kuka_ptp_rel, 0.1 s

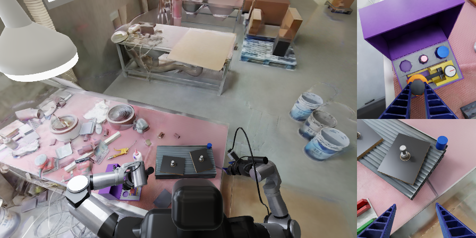R joints -13 -56 -19 -122 -76 87 -101, 398 -294 250, 52 39 -76, 60 -80 0, 61. L joints -73 80 -74 -130 65 96 -50, 324 337 179, 20 46 -87, 92 -39 0, 20. Camera -73 43 1234, 66 -3 -75, -2 -100 2

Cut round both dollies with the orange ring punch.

R: GRIP(62.4)
L: PTP_REL {A1 1.36, A2 0.83, A3 -0.29, A4 1.11, A5 0.06, A6 -0.69, A7 -2.28}
L: GRIP(6.2)
